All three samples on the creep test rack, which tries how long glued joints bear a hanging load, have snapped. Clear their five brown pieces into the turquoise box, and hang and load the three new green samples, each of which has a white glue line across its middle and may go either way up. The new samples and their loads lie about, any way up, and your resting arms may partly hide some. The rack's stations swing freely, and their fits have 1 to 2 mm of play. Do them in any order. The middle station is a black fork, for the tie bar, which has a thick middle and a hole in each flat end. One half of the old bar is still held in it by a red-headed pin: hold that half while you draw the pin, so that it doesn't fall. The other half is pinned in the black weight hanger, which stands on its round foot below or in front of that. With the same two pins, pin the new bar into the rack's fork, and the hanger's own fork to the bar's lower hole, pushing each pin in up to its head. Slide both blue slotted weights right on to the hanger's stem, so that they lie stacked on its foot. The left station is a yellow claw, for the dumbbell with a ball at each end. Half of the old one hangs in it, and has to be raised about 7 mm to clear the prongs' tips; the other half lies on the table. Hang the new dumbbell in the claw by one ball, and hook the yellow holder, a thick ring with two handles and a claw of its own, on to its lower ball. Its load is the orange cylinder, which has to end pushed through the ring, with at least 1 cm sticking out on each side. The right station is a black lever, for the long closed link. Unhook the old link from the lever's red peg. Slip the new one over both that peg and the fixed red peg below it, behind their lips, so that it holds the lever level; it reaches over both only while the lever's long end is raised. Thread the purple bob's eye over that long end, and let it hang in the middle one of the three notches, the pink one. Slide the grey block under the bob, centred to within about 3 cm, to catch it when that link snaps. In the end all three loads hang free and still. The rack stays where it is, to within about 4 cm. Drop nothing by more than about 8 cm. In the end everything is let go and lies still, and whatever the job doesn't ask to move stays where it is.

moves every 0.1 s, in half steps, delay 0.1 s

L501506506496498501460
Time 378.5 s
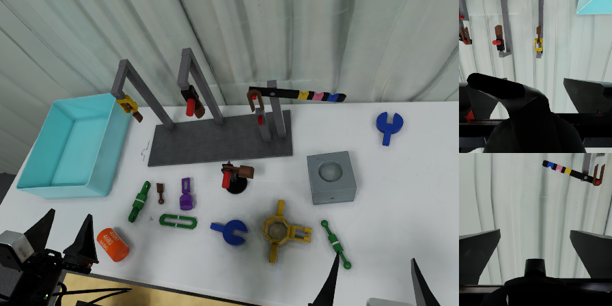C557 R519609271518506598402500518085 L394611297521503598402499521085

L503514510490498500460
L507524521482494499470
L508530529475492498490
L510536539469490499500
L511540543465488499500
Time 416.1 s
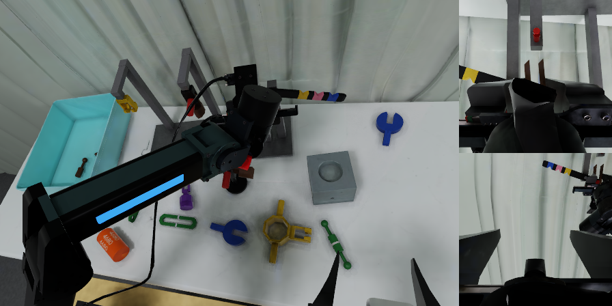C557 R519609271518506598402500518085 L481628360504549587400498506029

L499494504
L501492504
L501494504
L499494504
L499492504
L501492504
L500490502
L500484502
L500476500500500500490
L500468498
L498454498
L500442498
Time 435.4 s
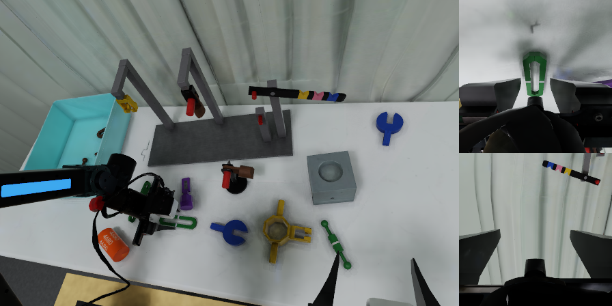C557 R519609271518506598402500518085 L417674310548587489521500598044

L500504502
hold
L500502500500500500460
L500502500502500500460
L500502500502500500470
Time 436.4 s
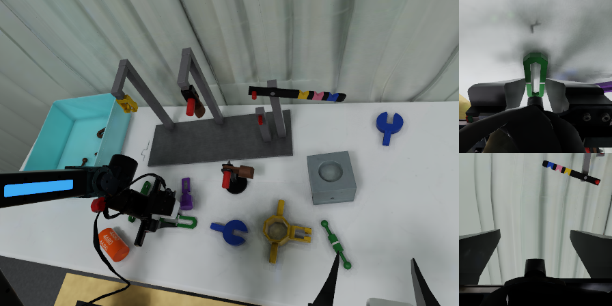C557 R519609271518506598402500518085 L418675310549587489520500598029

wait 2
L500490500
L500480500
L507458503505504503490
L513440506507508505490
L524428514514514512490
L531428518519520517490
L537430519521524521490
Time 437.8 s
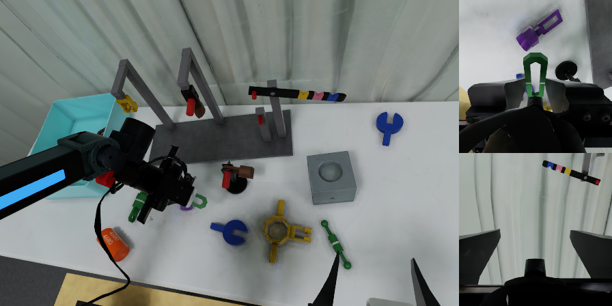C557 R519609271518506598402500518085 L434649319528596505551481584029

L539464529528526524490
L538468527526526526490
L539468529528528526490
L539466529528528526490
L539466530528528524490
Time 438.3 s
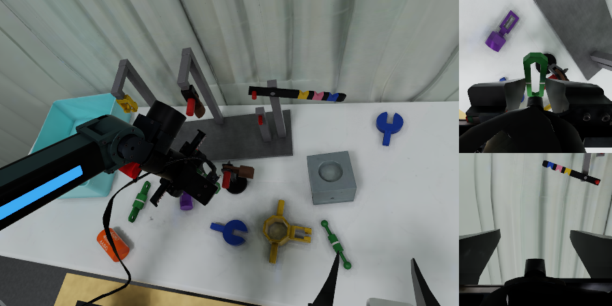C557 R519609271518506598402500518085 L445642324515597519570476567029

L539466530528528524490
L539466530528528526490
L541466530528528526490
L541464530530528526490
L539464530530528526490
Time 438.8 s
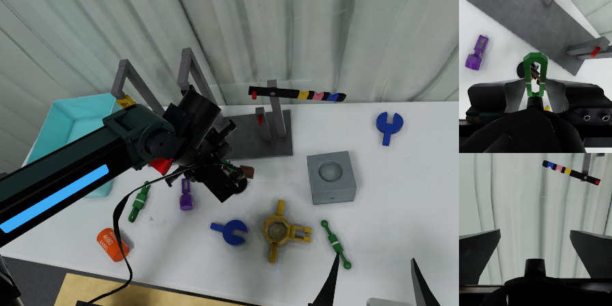C557 R519609271518506598402500518085 L456635331506593537587477544029

L541464530530528526490
L541466532528528524490
L541474532530528524490
L542480534530528526490
L546486536532528525490
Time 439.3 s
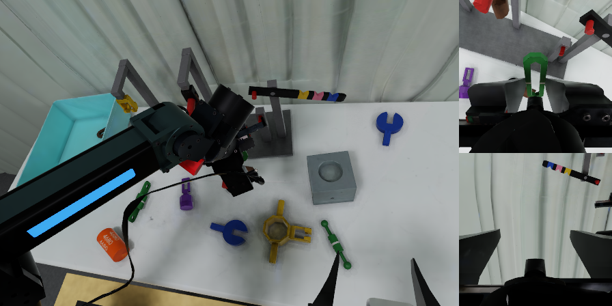C557 R519609271518506598402500518085 L467630337501584555597486519029

L546490536532528523490
L526490526523516517490
L520490527518512513490
L519490532518512511490
L521494529518512511490
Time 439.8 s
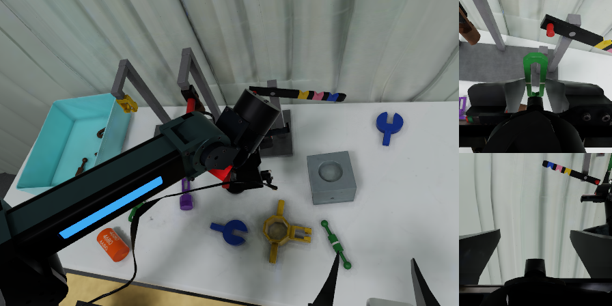C557 R519609271518506598402500518085 L476630342502574567600497500029

L514494528514508510490
L508492527509504507490
L502494526507500505490
L498496525507500505490
L495496521507500505490
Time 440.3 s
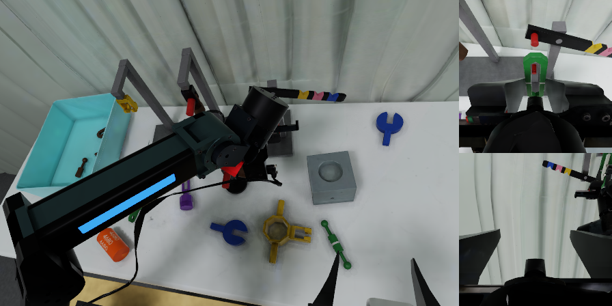C557 R519609271518506598402500518085 L480630346504571571600501494029

L495494521507498503490
L494494525504498501490
L493496521
L492496513
L495494507
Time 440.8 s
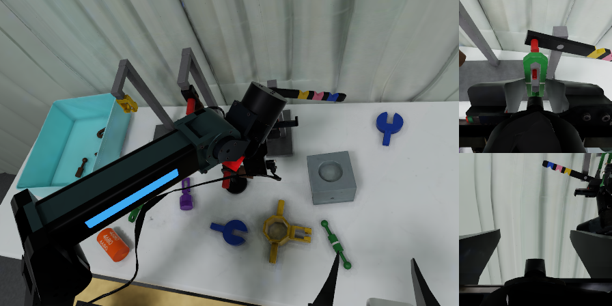C557 R519609271518506598402500518085 L480631349504570571600502493029

L495494507
L495494507
L495494507
L495496505
L495498505
L496500503
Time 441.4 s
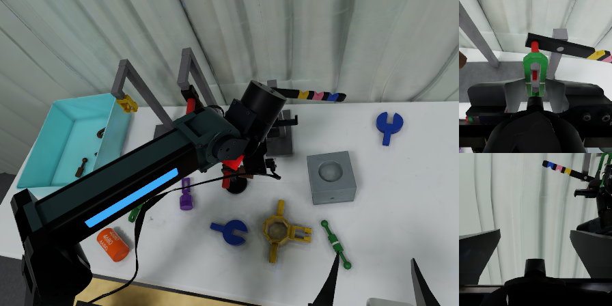C557 R519609271518506598402500518085 L480630350503569572600502493029

hold
hold
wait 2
L500500502502500502490
L501498504504498501490
L503496508506498501490
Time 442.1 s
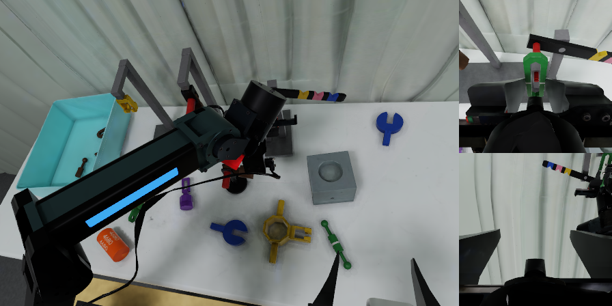C557 R519609271518506598402500518085 L479630350502569573600503494029

L503496510506500501490
L505496509
L506496511
L504498514
L502498516
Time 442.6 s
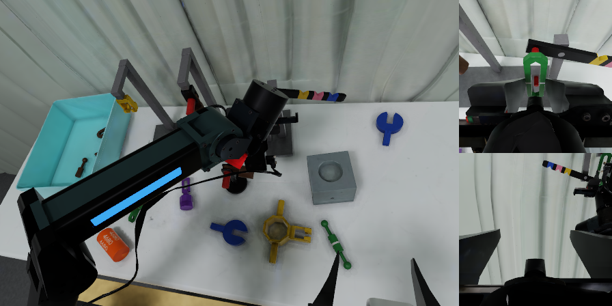C557 R519609271518506598402500518085 L480630353501566575600504495029

L500500510
L502500510
L504500512
L502502510
L501506506
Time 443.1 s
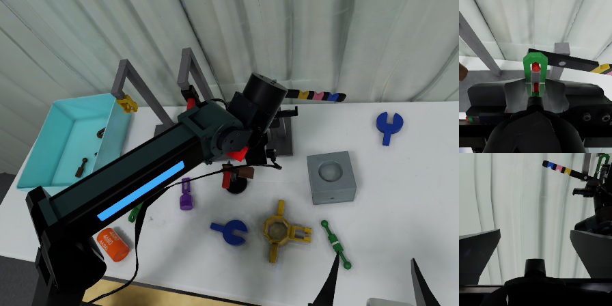C557 R519609271518506598402500518085 L480629356501566575600504495029

L503508504
L502514502
L504516499
L504512497
L502514498
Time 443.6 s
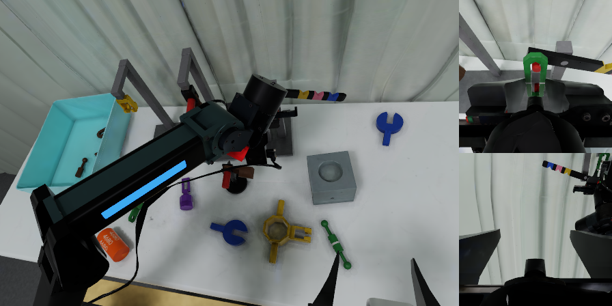C557 R519609271518506598402500518085 L480631357501566575600504495029

L499518496497502496490
L501518496
L501518496
L501520496
L501520496
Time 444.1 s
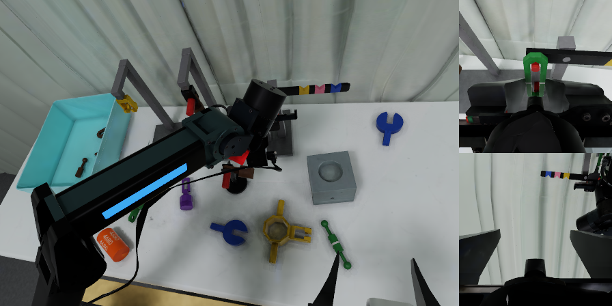C557 R519609271518506598402500518085 L479634357501565576600504495029

L502518498
L502518498
L502514498
L502512498
L502512498
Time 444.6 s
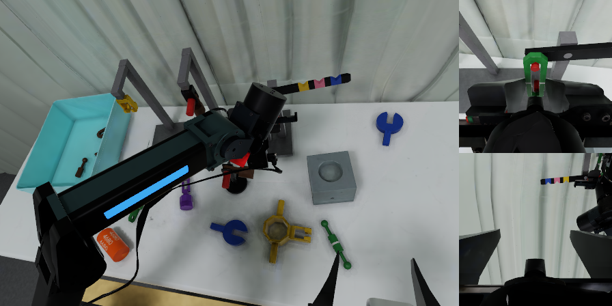C557 R519609271518506598402500518085 L479635357502565576600503495029

L502512498
L502512498
L502512498
L502510498
L502508498
L500504498
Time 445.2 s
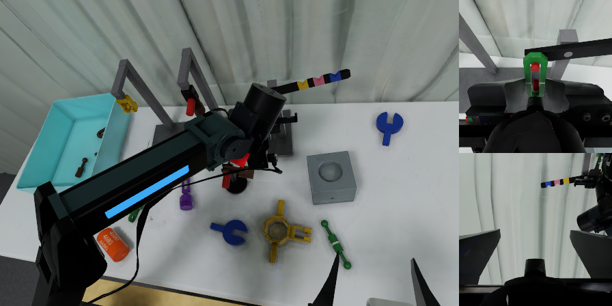C557 R519609271518506598402500518085 L480636357502566575600503495029

hold
hold
hold
hold
L498500498502500502490
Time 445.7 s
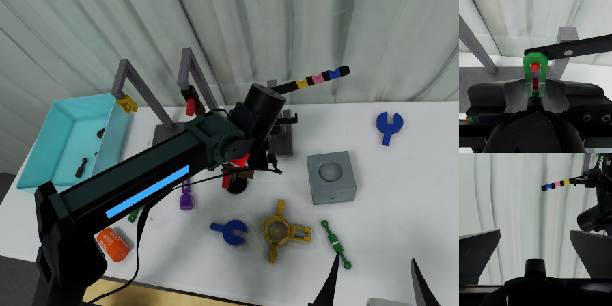C557 R519609271518506598402500518085 L480637356503566575600502494029

L500500498506500501490
L500500500510500500490
L498496502514500500490
L499496506518500501490
L499496508522500501490
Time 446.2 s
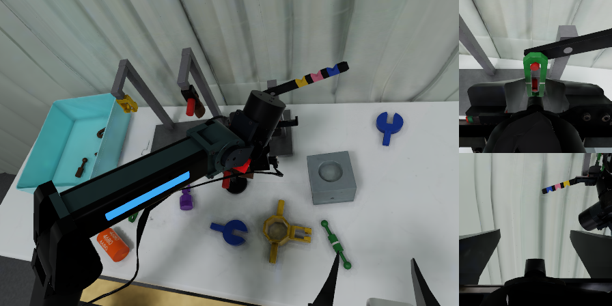C557 R519609271518506598402500518085 L480638357504560580600501494029

L500496510522500501490
L500494510522500501490
L499490508516500500490
L499486506512500498490
L499484504506500499490
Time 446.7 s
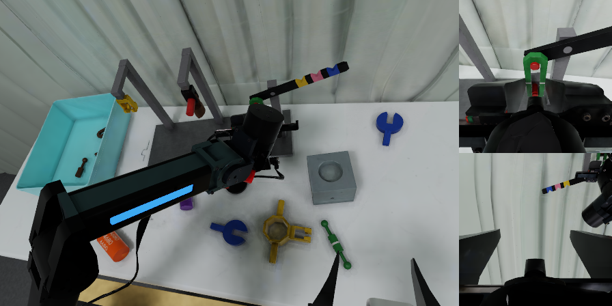C557 R519609271518506598402500518085 L480638358504550587600502494029

L498482502
L496484503
L498486502
L498486502
L498486502
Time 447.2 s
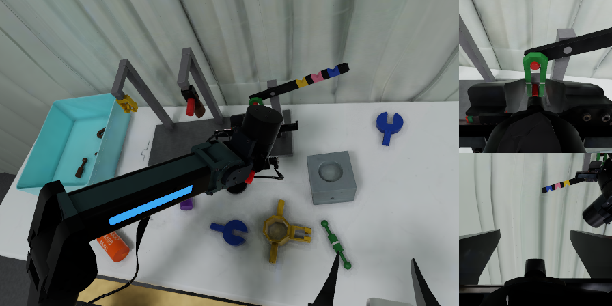C557 R519609271518506598402500518085 L480637358504549587600502494029

L498486502
L498488502
L498490502
L500494502
L500496502
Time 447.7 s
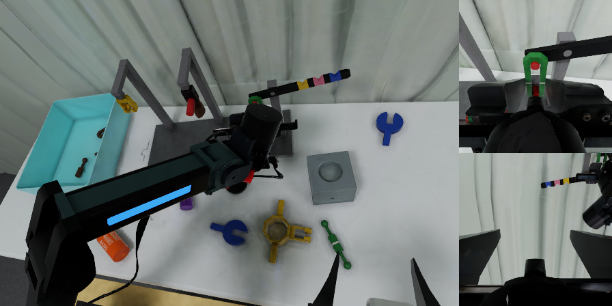C557 R519609271518506598402500518085 L480636358504548587600502494029

hold
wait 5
L500498500
L500496500
L500494500
L502496500
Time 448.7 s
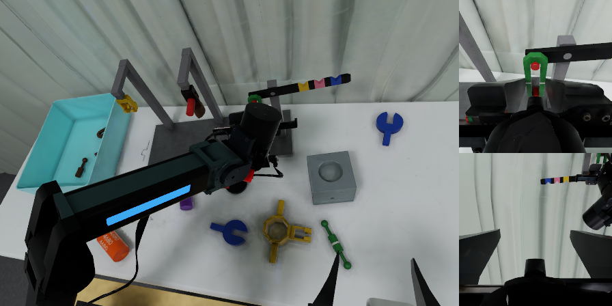C557 R519609271518506598402500518085 L480635359504548588600502495029

L500496500
hold
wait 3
L502500498500500500514
L502500498500500500513
L501498496500500500511
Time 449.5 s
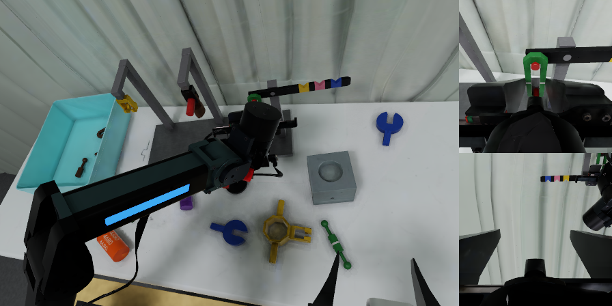C557 R519609271518506598402500518085 L479635359504548588600502494034

L501496494
L499488482
L500484472
L498480458499498496500
L494478448497496494500
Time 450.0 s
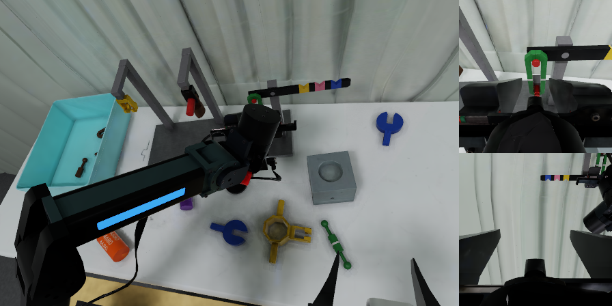C557 R519609271518506598402500518085 L479633355505549587600503493040

L483482442492492487517
L477486441487488480517
L470498448482484472510
L466506452479482467500
L466516461477478467500
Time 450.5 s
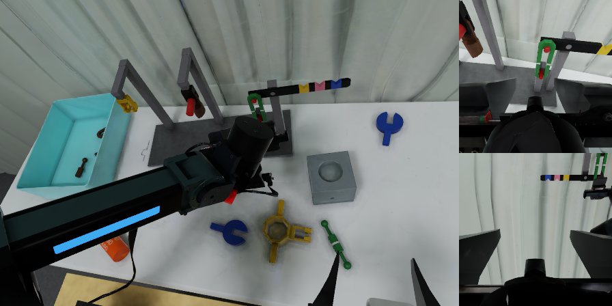C557 R519609271518506598402500518085 L474629343505556583599490501056

L465520471477474467500
L465524481477472467500
L463524485477470469500
L463524485477470471500
L465524485477468471500
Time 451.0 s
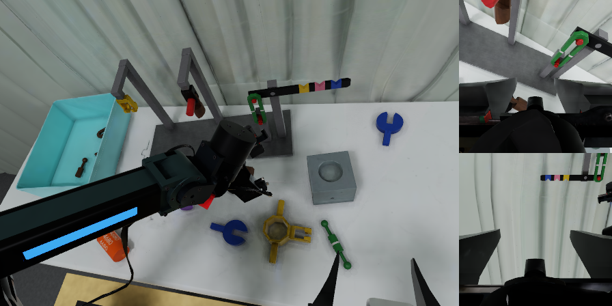C557 R519609271518506598402500518085 L466633337504568573592470524056

L465524485478466473500
L467524485478466473500
L467522485478466475500
L468520487478464475500
L468520487480462477500
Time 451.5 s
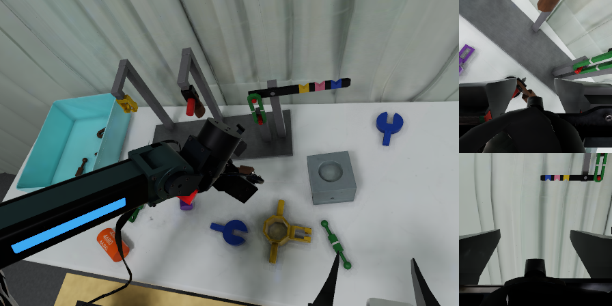C557 R519609271518506598402500518085 L458638334500579562576460551056

L470518486480462477500
L474518486480462477500
L474516486481460479500
L474516488483460480500
L472518488483458480500
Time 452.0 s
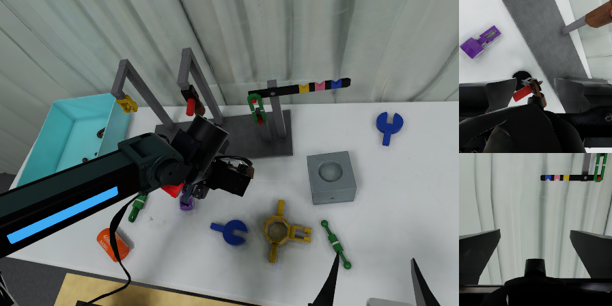C557 R519609271518506598402500518085 L450642331496587549551460576056

L472522486481458483500
L474522486481458483500
L476522486481458485500
L474522486481458485500
L474522486482456487500
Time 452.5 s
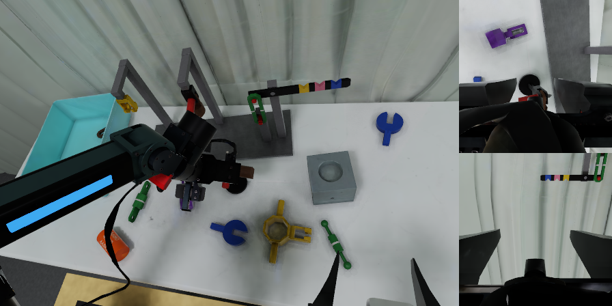C557 R519609271518506598402500518085 L443646329493593536520466592056

L476522486482456487500
L476522486484456488500
L476520487484456490500
L476520487484456490500
L476520486482456491500
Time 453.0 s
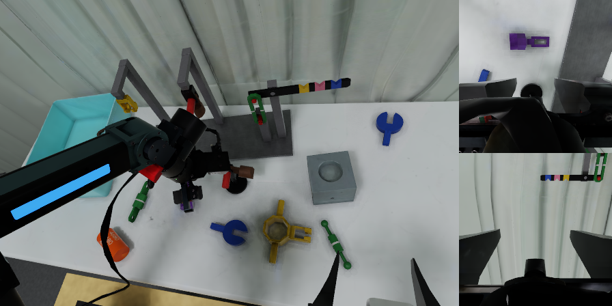C557 R519609271518506598402500518085 L437650326491597522487477596057

L476520486483454493500
L478520487483454493500
L478518487485454494500
L476518486485454496500
L476518486485454496500
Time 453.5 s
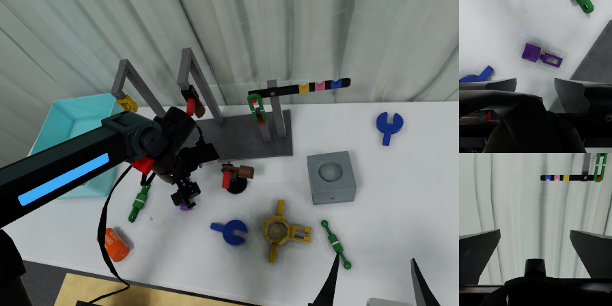C557 R519609271518506598402500518085 L431653324491599508454489588057

L478518487485454496500
L478518487485454496500
L478518487484456498500
L478518487484456498500
L478516487484454500500
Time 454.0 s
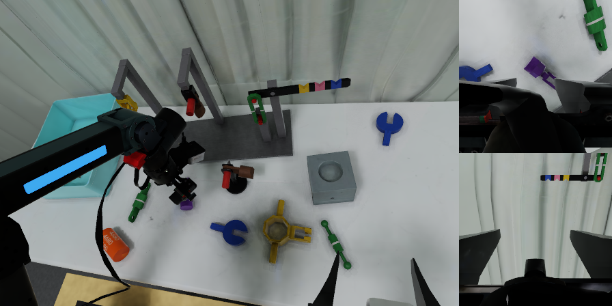C557 R519609271518506598402500518085 L424657322493599493425499566057

L478516487484454500500
L478516485484454502500
L478516487484454502500
L480514489484454502500
L487512496484456502500
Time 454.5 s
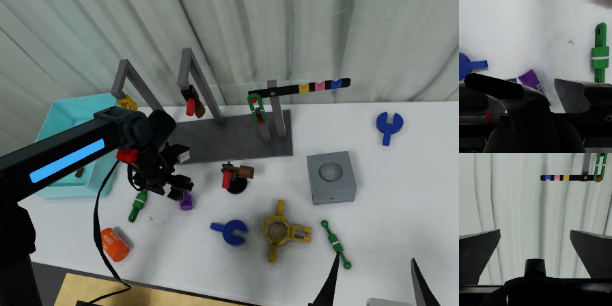C557 R519609271518506598402500518085 L420660320496598481408504540057

L496510503483456505500
L508508513483458507500
L512506514483462507500
L512502510485470506500
L509500507487476506500
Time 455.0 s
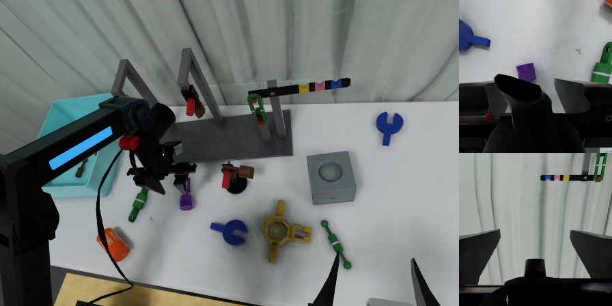C557 R519609271518506598402500518085 L421662324501596471401504510057

L509502505487482506500
L507504503488484504500
L506504501488484504500
L502502502490486503500
L502502500491488505500
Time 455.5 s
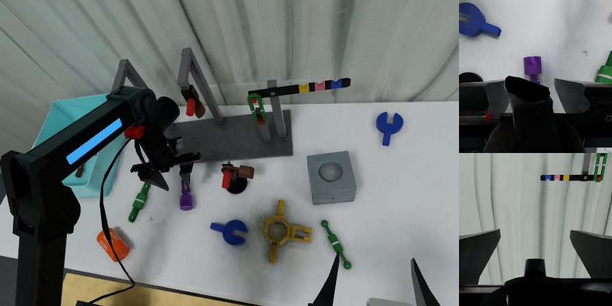C557 R519609271518506598402500518085 L423661327503594465400502497057

L504502499491486505500
L502504498492490503500
L499504494494494503500
L497504494
L497504494
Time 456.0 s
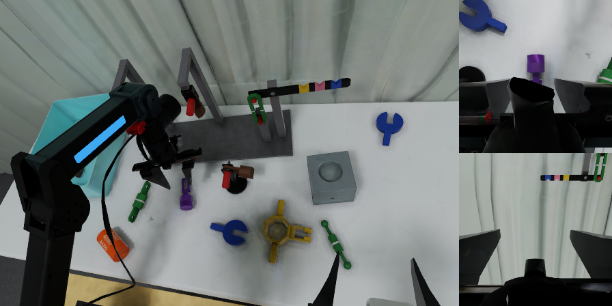C557 R519609271518506598402500518085 L424661328504593463400501491057

L497504494
L497504494
L497504496
hold
hold
hold
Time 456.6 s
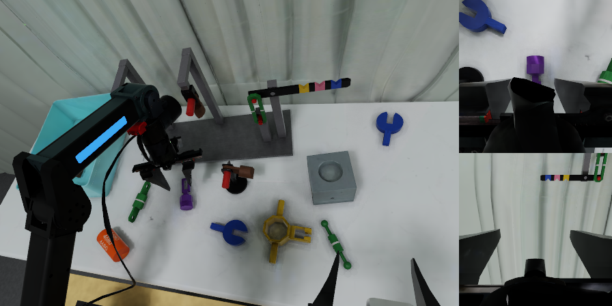C557 R519609271518506598402500518085 L424662328504592462400500490057

hold
L499506496
L501512494
L502524490
L504528489
L507518495
L508514497
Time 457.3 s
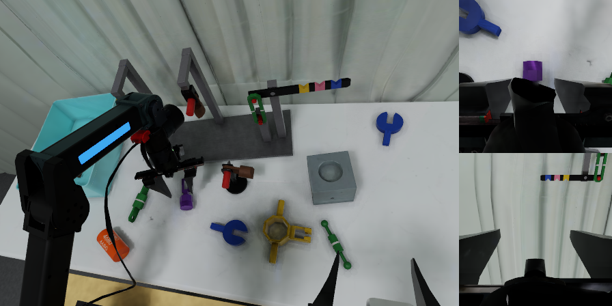C557 R519609271518506598402500518085 L423667324503591460401499490057

L505514495
L505516495
L506514497
L506504501
L506504501
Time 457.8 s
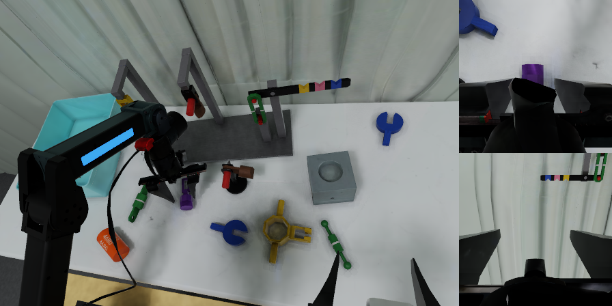C557 R519609271518506598402500518085 L423671323503592460401499490057

L506506499
L508510497
L508506499
L506504501
L504500499
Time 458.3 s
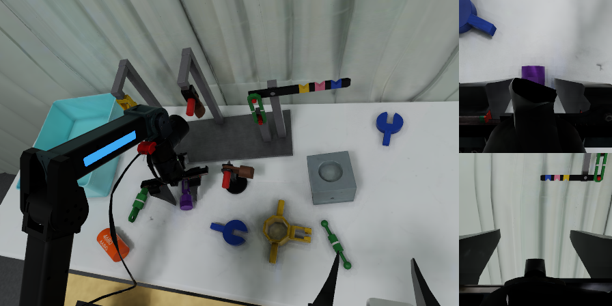C557 R519609271518506598402500518085 L424674322503592461401499490057

L504498501
L505496503502500498460
L507494503504500497460
L507494503502500498460
L505494503502500498469
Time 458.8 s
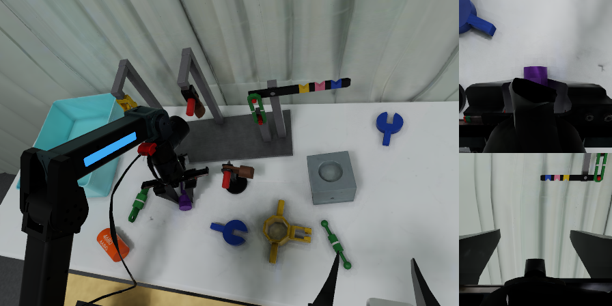C557 R519609271518506598402500518085 L424674322503592461401499490032

L502494502502500498469
L502498498500500500469
hold
hold
hold
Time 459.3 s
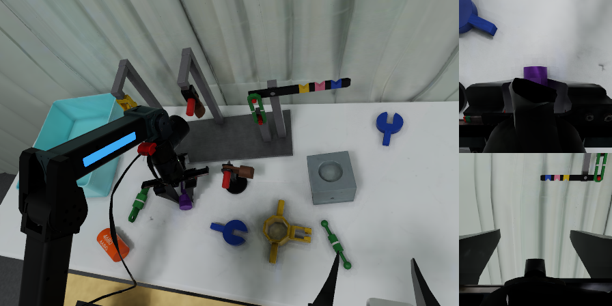C557 R519609271518506598402500518085 L424674322503592461401499490032

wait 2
L500492500
L500484500502500498490
L502476500508504497490
L504474497513508494490
L508480501523514490490
L509484503530518487490
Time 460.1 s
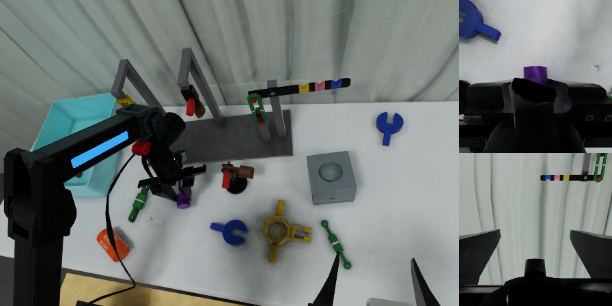C557 R519609271518506598402500518085 L425669321505594466400503492032

L509488509536520484490
L510488511540522484490
L512490512540522484490
L514490514540522484490
L514488514542522484490
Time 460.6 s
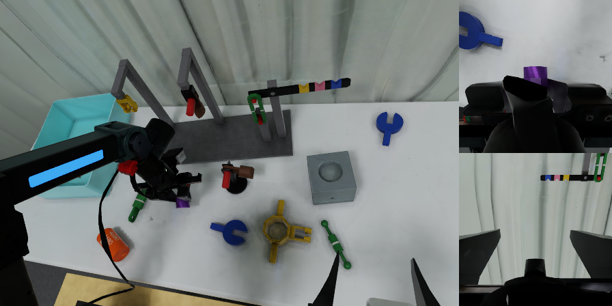C557 R519609271518506598402500518085 L427665320514599492402515510032

L514486514542522484490
L515484516542522484490
L517484518542522484490
L519484515542522482490
L520484515542524482490
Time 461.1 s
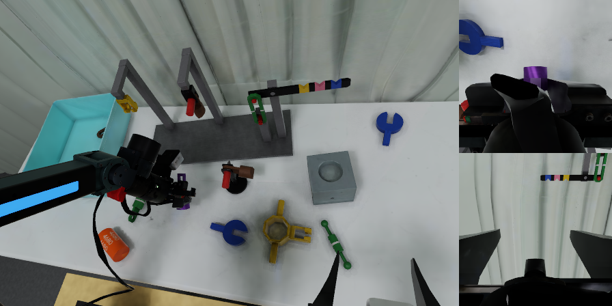C557 R519609271518506598402500518085 L428663319524596514406520528032

L521490517544524481490
L521494517543522479490
L523498517543522479490
L523496519545522479490
L521494521545522479490
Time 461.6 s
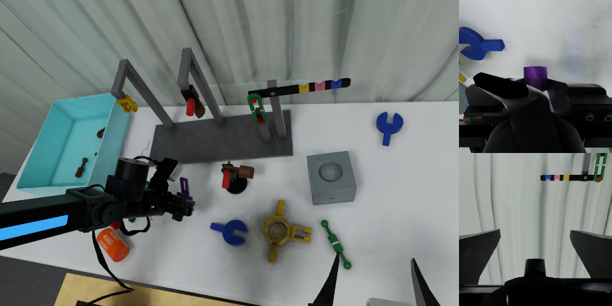C557 R519609271518506598402500518085 L430664318540586533415521548032

L519494521545522479490
L519496519545522479490
L519496515546522481490
L520492515548522481490
L520490515547522479490
